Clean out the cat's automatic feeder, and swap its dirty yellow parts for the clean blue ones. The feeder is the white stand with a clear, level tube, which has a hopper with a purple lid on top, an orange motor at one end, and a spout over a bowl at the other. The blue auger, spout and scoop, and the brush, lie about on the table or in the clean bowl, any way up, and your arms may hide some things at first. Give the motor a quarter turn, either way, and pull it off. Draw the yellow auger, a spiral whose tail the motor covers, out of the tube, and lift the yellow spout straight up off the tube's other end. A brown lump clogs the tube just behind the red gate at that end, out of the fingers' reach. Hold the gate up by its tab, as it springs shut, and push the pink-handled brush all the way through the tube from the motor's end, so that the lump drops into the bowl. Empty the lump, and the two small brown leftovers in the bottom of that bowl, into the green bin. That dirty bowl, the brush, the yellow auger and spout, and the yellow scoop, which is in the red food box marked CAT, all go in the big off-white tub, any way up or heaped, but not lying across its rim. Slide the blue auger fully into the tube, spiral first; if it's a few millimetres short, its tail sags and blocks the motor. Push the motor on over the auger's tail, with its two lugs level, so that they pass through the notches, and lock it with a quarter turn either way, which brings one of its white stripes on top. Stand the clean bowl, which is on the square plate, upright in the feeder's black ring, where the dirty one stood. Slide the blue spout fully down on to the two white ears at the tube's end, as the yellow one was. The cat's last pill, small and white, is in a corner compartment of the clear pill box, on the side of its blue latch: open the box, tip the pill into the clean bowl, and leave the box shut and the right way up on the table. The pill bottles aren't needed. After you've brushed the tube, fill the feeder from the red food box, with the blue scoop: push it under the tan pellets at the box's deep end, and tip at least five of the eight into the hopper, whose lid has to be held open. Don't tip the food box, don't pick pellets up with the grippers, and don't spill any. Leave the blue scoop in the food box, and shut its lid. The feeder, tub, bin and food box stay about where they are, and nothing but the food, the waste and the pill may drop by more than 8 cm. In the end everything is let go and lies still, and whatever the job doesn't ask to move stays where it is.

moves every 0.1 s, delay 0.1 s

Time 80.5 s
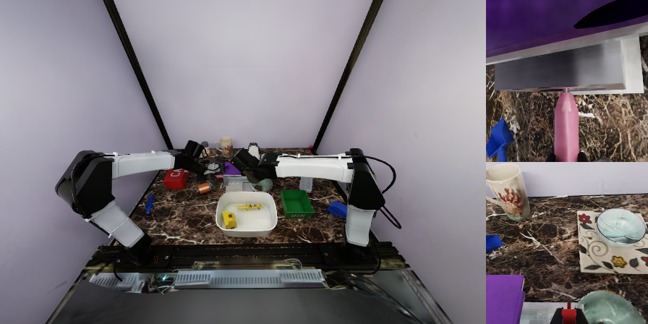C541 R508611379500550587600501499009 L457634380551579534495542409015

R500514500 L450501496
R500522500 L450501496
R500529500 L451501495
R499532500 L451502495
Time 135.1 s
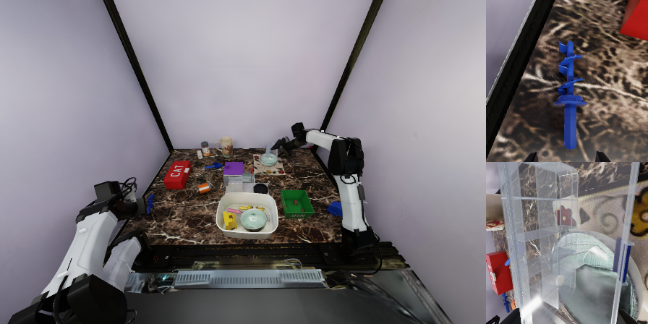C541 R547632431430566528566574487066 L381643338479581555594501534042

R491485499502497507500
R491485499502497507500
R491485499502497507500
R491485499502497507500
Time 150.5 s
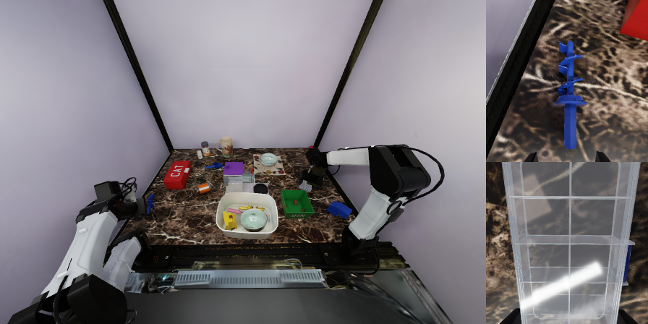C541 R588655380497598518591510460066 L381643338479581555594501534042

R503504498498501498526
R503503498499501498520
hold
hold
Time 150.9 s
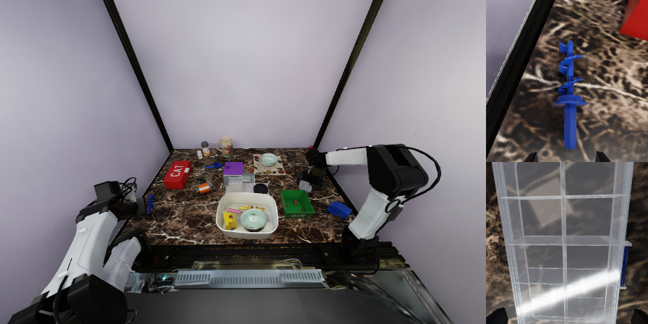C541 R588657380499599516591508460091 L381643338479581555594501534042

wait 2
R500489498
R500479496
R499464494501498500500
R499448494503495501500
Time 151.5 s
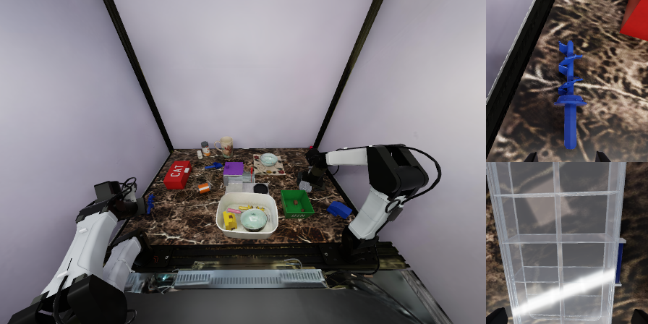C541 R589654378500599514591506459091 L381643338479581555594501534042

R494440506507488502500
R489442515510482503500
R483454524509478504495
R479464529507476504495
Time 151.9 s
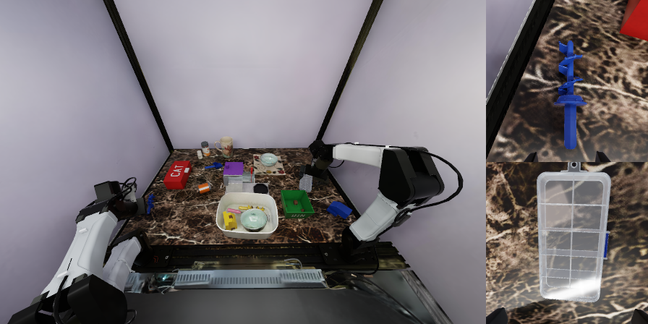C541 R588641382498597523594509468091 L381643338479581555594501534042

R478471529506478504490
R475478534505478504490
R473485534504479504490
R471485538505479504490
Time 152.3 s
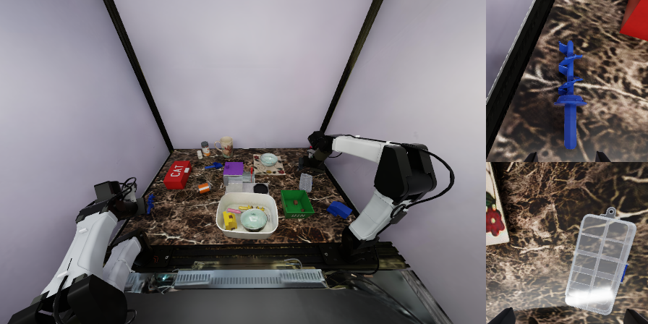C541 R583634392492596528598513485077 L381643338479581555594501534042

R470485541506479505490
R469484542507479505490
R469485543507480505490
R469488543507480505490
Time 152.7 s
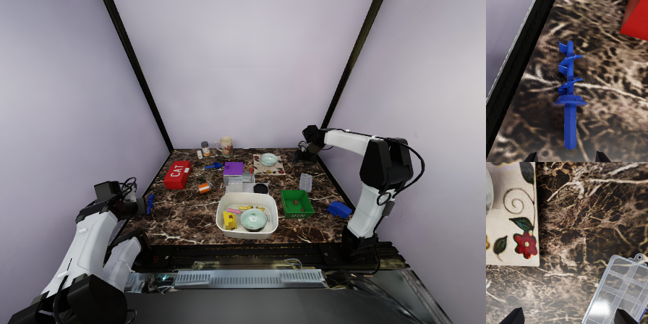C541 R576632407485593532599515502061 L381643338479581555594501534042

R468491542506480505490
R468492541506479505490
R467495540507478505490
R467497538507478505490
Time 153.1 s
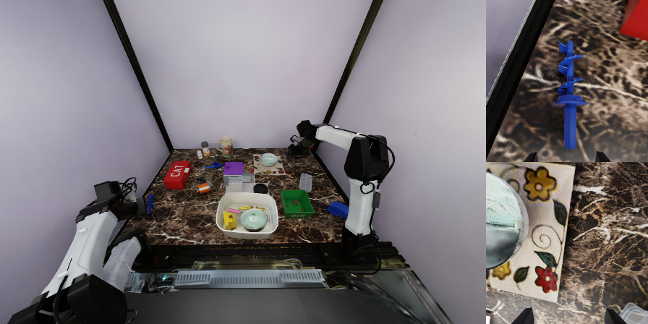C541 R570632419479592534597517516049 L381643338479581555594501534042

R469498533507479505491
R474497524506483504494
R477498518505484504500
R479498514505484504500
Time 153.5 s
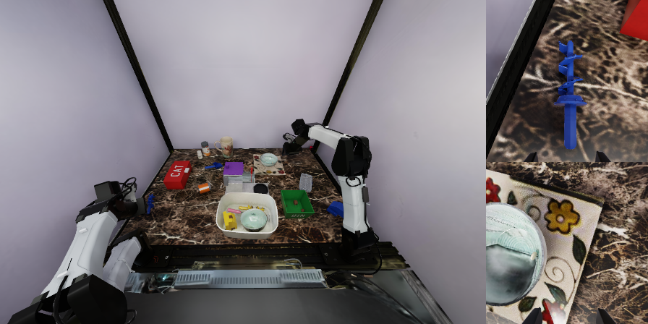C541 R564634428473590535594517529040 L381643338479581555594501534042

R480497515506485505500
R481499513505486505500
R483498512505487505500
R483494513506488505500
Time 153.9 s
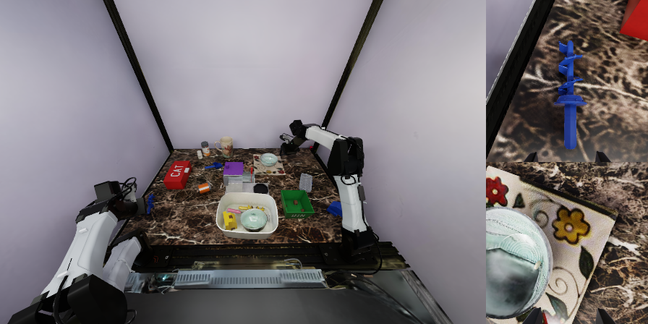C541 R561637431469589534591518538040 L381643338479581555594501534042

R484494511506489505500
R485494511506489505500
R485495511506489505500
R485494511506490505500
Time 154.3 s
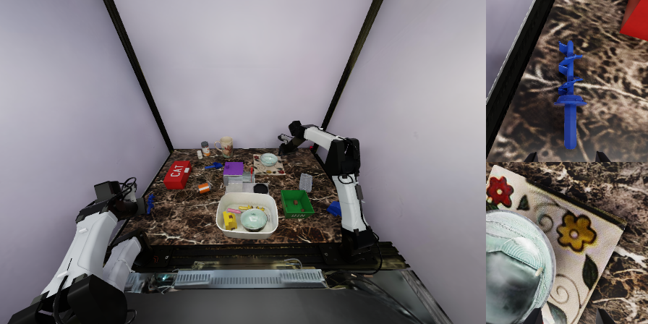C541 R560638432467588533589518543040 L381643338479581555594501534042

R487492509506492505500
R488490508506493505500
R489488508506494505500
R489488508505494504500
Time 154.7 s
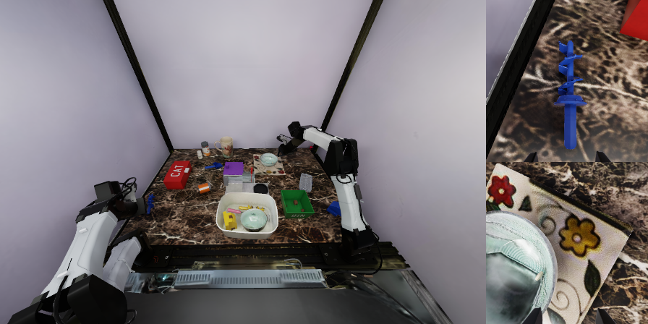C541 R559639433465588533588518545040 L381643338479581555594501534042

R490489507505495504500
R490489507505495504500
R490490505504495504500
R490490505504495504500
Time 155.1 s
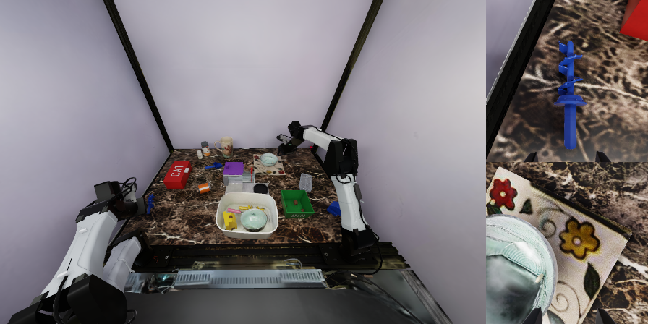C541 R559639433465588533587517545040 L381643338479581555594501534042

R490490505504495504500
R490490505504495504500
R490491505504495504500
R491491505504496504500
R492493505503497503500
R494495504503497502500
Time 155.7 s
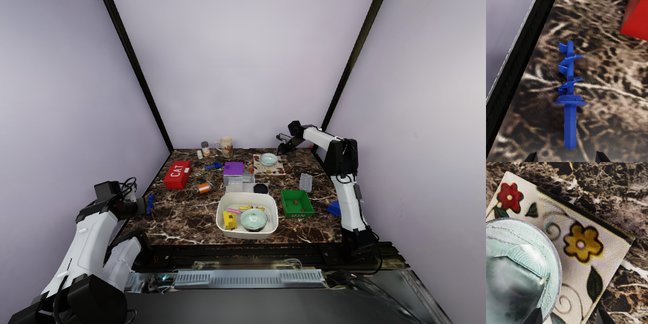C541 R558638434463587534586519547040 L381643338479581555594501534042

R495495503502498502500
R495496502502498502500
R495496502502498502500
R495496503502498502500
R496496502502498502500
R496496502
R496496502
R496497502
R496497502
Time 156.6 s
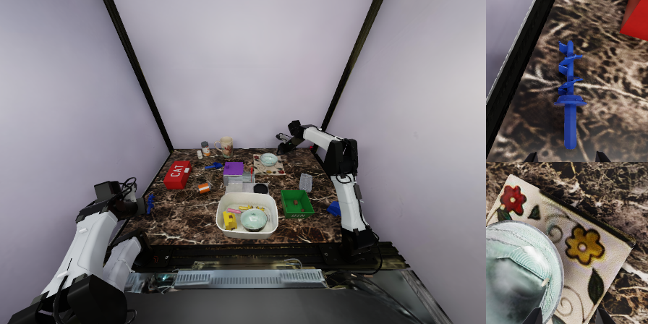C541 R557637434462586534586519548040 L381643338479581555594501534042

R496497502
R496497502
R496497502
R496497502
R496497502
R496497502
R491503504
R486508506
R483514508
R483517509
R487513509
R491508510
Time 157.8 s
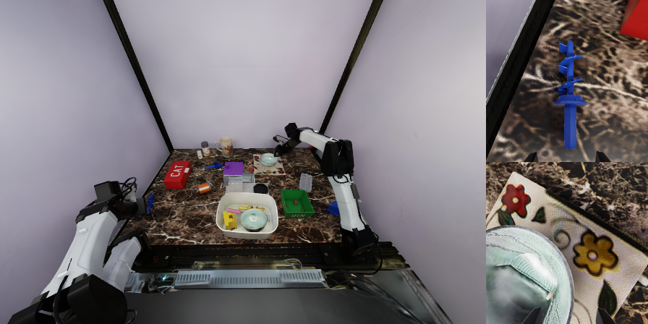C541 R553643435461586532584519551040 L381643338479581555594501534042

R494503510502502502500
R495502510502502502500
R495502508501502502500
R495504507
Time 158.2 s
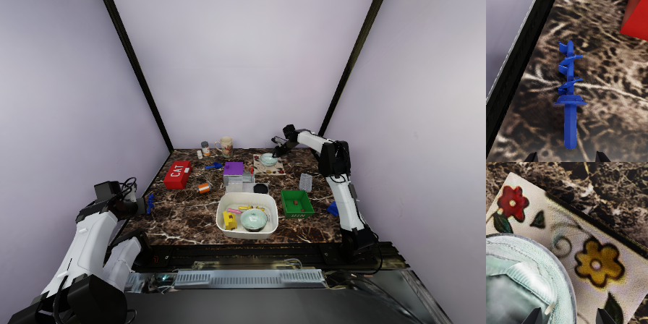C541 R552645437461586533584519551040 L381643338479581555594501534042

R494505506
R494505506
R495503506
R496500506
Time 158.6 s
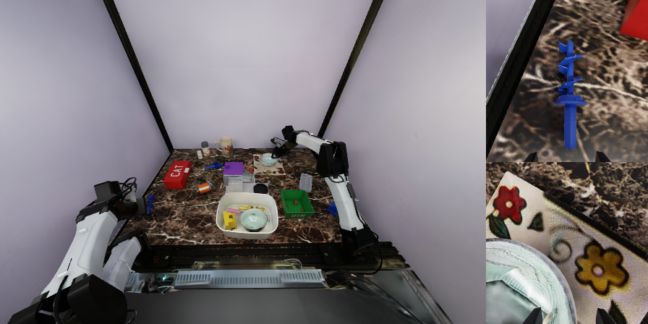C541 R551648437461586533584519551040 L381643338479581555594501534042

R498498505
R498497504
R498497503
R498497503
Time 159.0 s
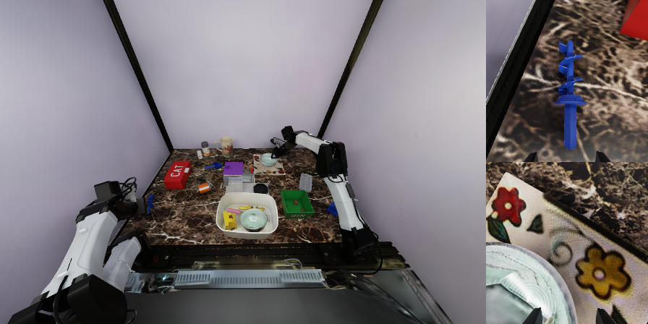C541 R550648438460586533584519551040 L381643338479581555594501534042

R498497503
R499498503
R499497503
R499497503
R498497503
R499497503
R499497503
R499497503
R499497503501502501460
R499497503501502501460
R498497503501502501476
R498497502501502501492
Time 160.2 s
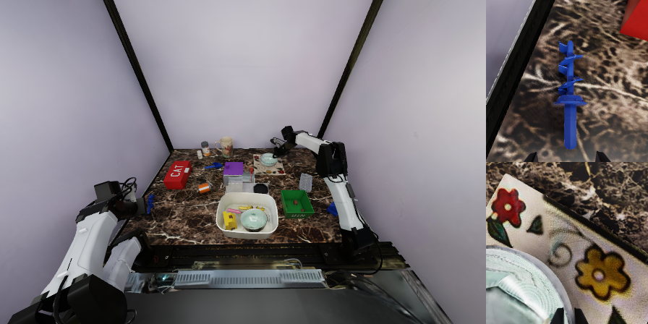C541 R550648438460586533584519551008 L381643338479581555594501534042

R499497503501502501492
R499498502501502501492
R499498502
R499498502
R499498502
R499498503
R499498502
R499498502
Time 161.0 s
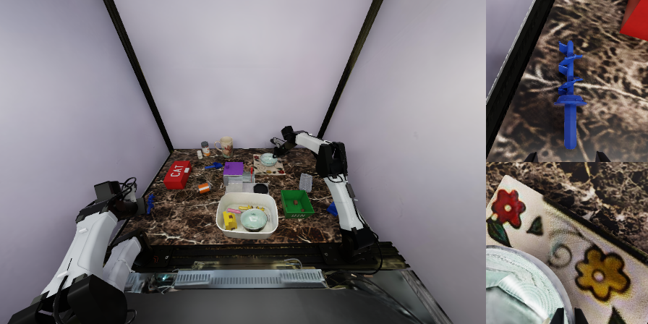C541 R550648438460585534584519551008 L381643338479581555594501534042

R499498502
R499498502
R499498502
R499498502
R499498502
R500498501
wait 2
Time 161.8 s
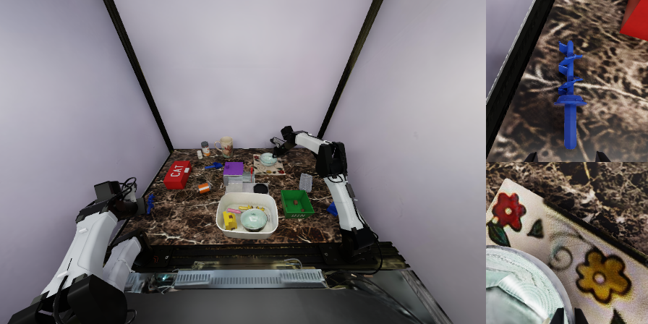C541 R550648439460585534585519550008 L381643338479581555594501534042

R501498500
R501498500
R501489500
R501481499
R500469496500495500492
R500458493500491500492
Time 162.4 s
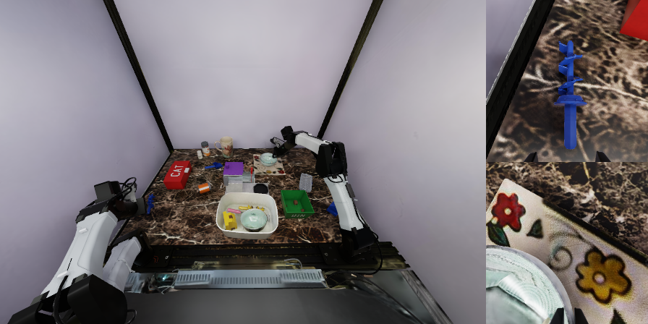C541 R550647438461586534585520549008 L381643338479581555594501534042

R497456481501484500492
R495466464499479500492
R495483458496480500492
R494479451497480500492
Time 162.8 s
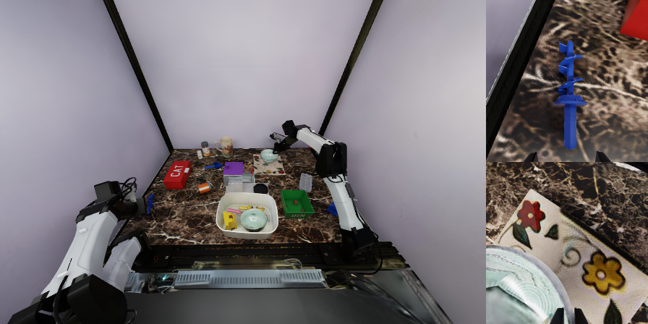C541 R550642432459587526578519560008 L381643338479581555594501534042

R491466452502480503492
R490461458504482504492
R485460458506481505492
R482465460507481506492
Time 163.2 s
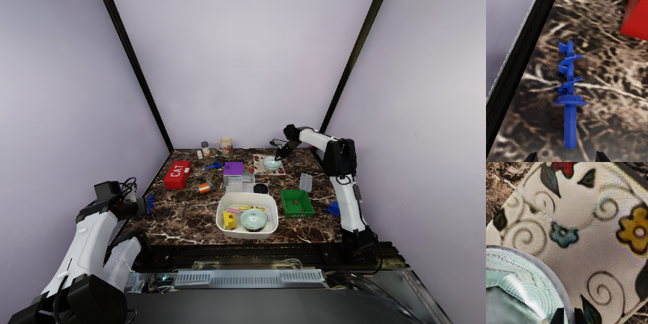C541 R549639421457588519571520568008 L381643338479581555594501534042

R485475462505483505492
R484480459504482505492
R483481459505482505492
R485482463504483505492
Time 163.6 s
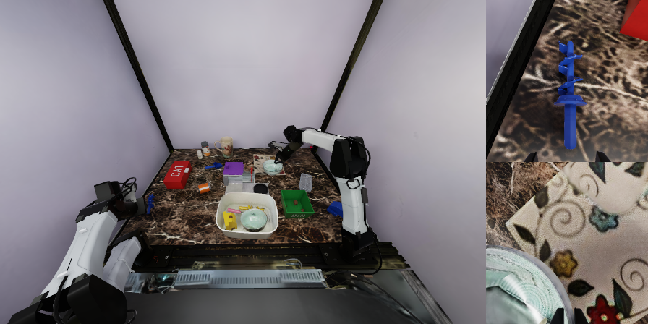C541 R547639409455588513561520577008 L381643338479581555594501534042

R482483460504482506492
R479484461504481506492
R482488463503483506492
R480491465502481505492
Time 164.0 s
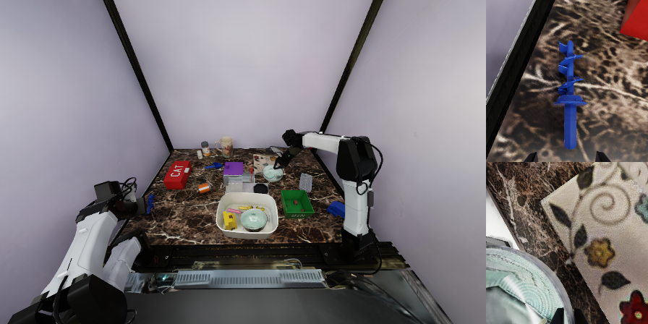C541 R543640398454588507550519585008 L381643338479581555594501534042

R479492472503481506492
R480494476503482506492
R484492479502485506492
R485491484501488506492
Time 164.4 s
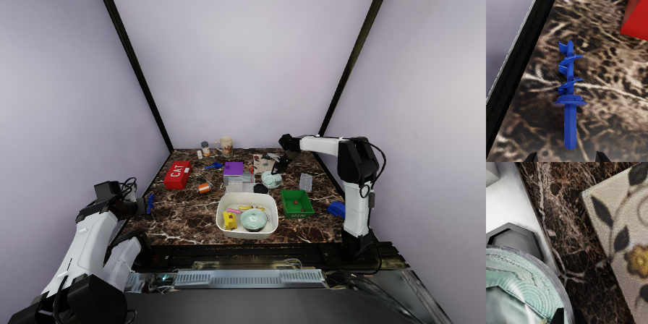C541 R539643392453588501537519591008 L381643338479581555594501534042

R485490489501490506492
R485491491501492505492
R485493491500492505492
R488493492499493505492
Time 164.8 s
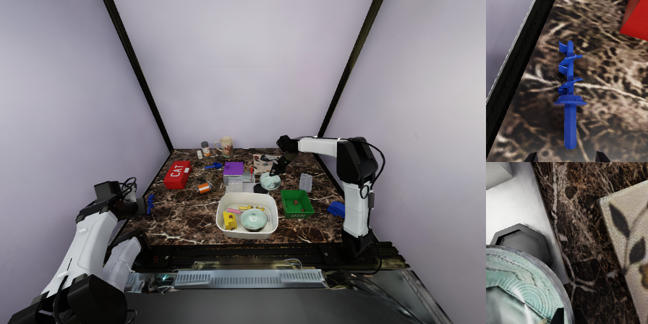C541 R535643390451587501531517593008 L381643338479581555594501534042

R489495493498495504492
R489497494498496504492
R487498495498496504492
R487499495497496504492
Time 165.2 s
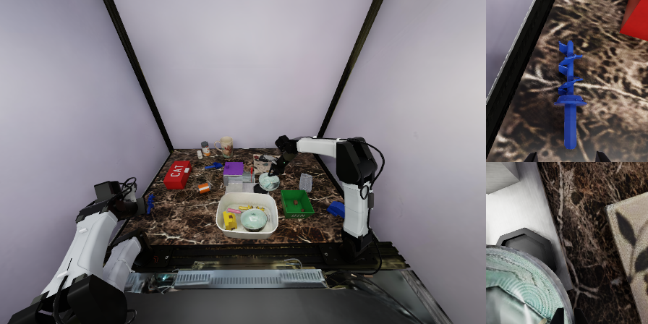C541 R534643390451587501530516594008 L381643338479581555594501534042

R490500495497497504492
R492499496496498504492
R493497496497498504492
R494497496497498504492
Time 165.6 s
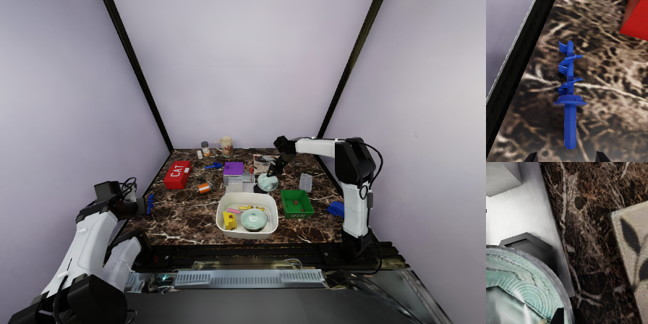C541 R533643390451587501529515595008 L381643338479581555594501534042

R494497495496498503492
R495497495496498503492
R495497494496498503492
R495497494496498503492
R495497494496498503492
R495497494496498503492
R495497494496498503492
R495497495496498503492
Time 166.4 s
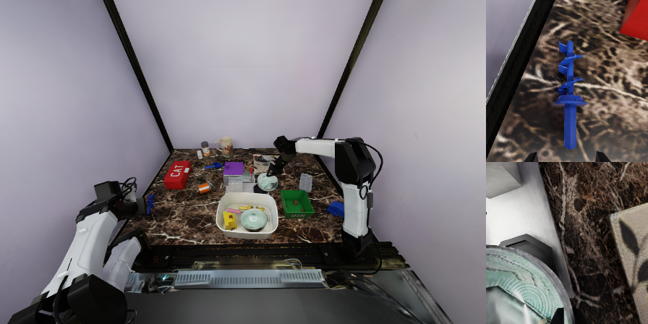C541 R532643390450586500528516595008 L381643338479581555594501534042

R496498495496498502492
R497497497497499502492
R499497497
R499496498
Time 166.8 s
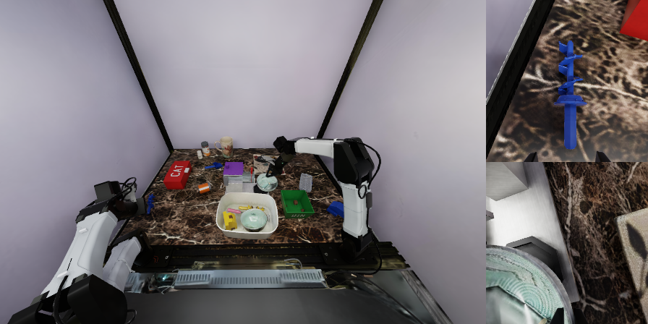C541 R532643389449586498527519594008 L381643338479581555594501534042

R499497498
R500497499
R500497499
R500497499
R500497499
R500497499
R500497499
R500498500
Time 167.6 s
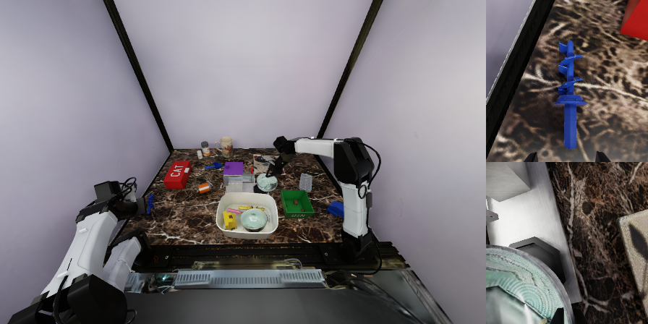C541 R531643389448585497527520594008 L381643338479581555594501534042

hold
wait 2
R497501500
R493502501
R490503501
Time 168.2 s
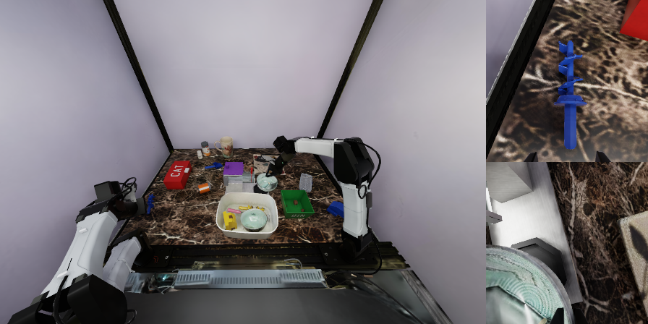C541 R531643389448585497527520594008 L381643338479581555594501534042

R486504501
R485504500
R485504502
R487504503
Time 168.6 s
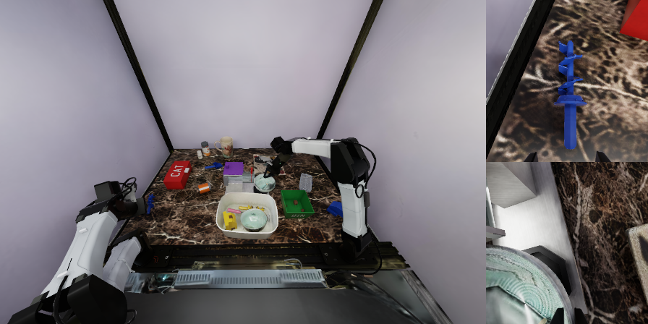C541 R527644388448585495525521594008 L381643338479581555594501534042

R488505506
R492504507503502500492
R495505507503502500492
R497506507503502500492
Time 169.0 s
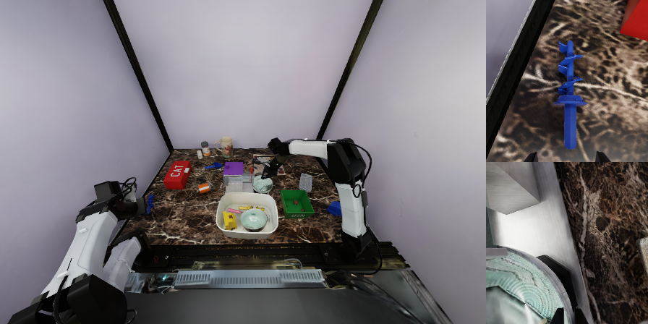C541 R525646388448585494525522594008 L381643338479581555594501534042

R498506507503502500492
R498509506
R499512504
R500512503
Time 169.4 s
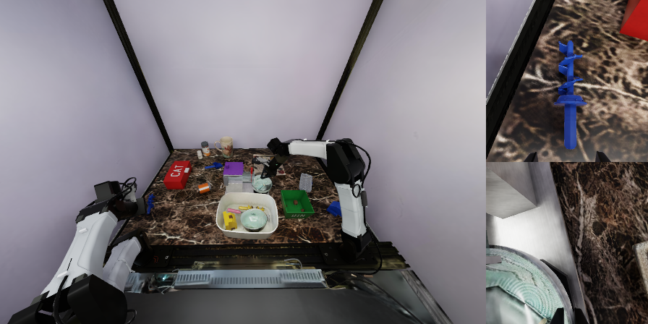C541 R524646389447585496526521594008 L381643338479581555594501534042

R500510502
R501510500
R502510499
R502510499
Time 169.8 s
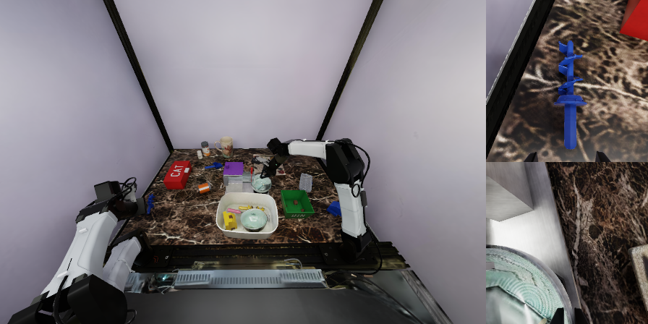C541 R523646390447584497526520595008 L381643338479581555594501534042

R502510499
R502510499
R502510499
R502510499
R502510499
R502510499
R502508499
R502504500
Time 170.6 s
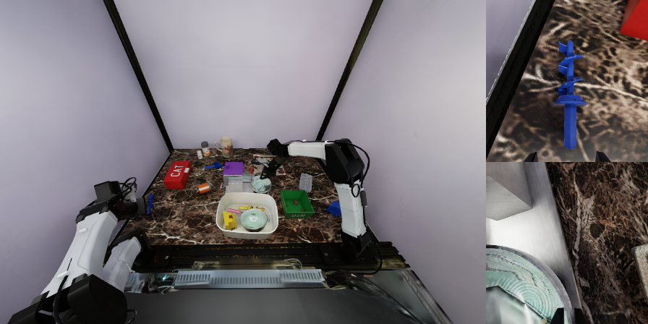C541 R523648389447585496526521594008 L381643338479581555594501534042

R502502501
R502502501
R502502501
R502502501
R502502501
R502502501
R502502501
R502502501
R502502501
R502502501
R501501501
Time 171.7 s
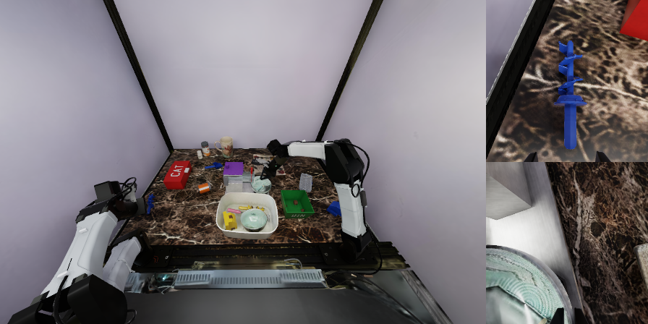C541 R523648389447585496527521594008 L381643338479581555594501534042

R500500500500500500492
R500501500500500500527
R500500500500500500527
R500500500500500500524
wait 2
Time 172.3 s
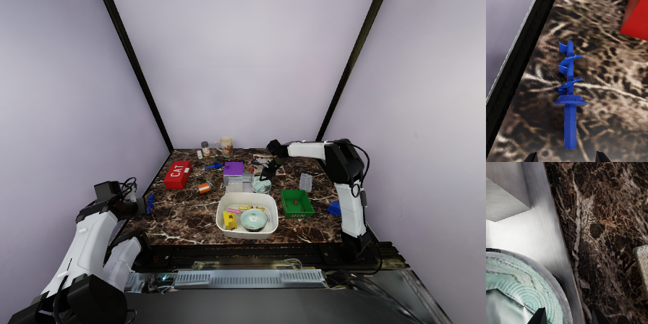C541 R523648389446584497527521594035 L381643338479581555594501534042

R502500499
R502500499
R509492498499501497500
R516483498499503494500
R532469495497506490500
R544453493497509486500
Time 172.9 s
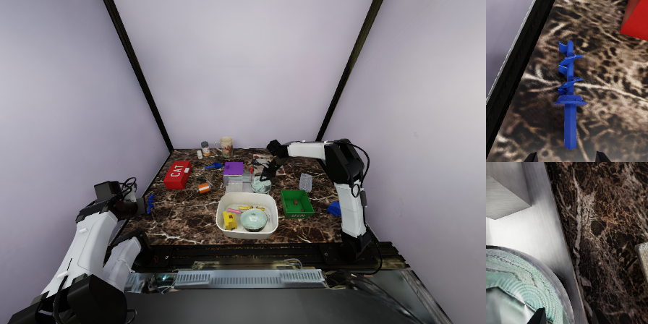C541 R525649387450586495529523593035 L381643338479581555594501534042

R551444494498511485500
R554442495500511486500
R555450490499511486500
R542468489498508488500
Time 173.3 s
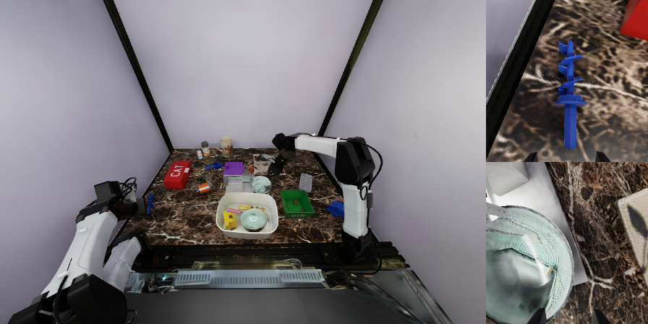C541 R537636386459591498539520590035 L381643338479581555594501534042

R542476487497507488510
R544477486497507488510
R551474484497508487507
R543474487499507490500
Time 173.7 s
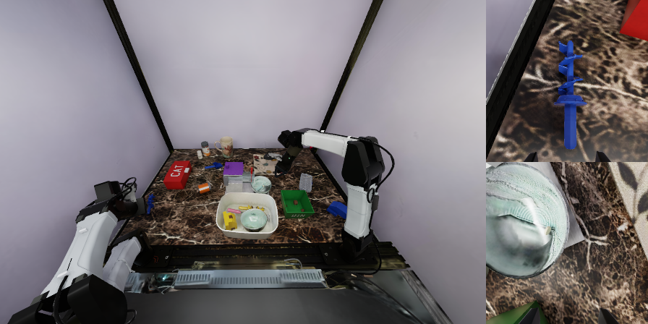C541 R547633383469595496546519587044 L381643338479581555594501534042

R545478483498507489508
R546484479496506488508
R553489474494507486505
R544491478495506489500
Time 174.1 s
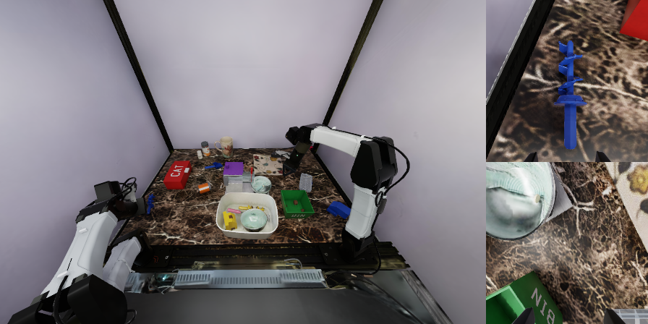C541 R557628380476597496553516583052 L381643338479581555594501534042

R545491476495505489508
R545492475495505488508
R552494471494505487506
R543494476495504489500
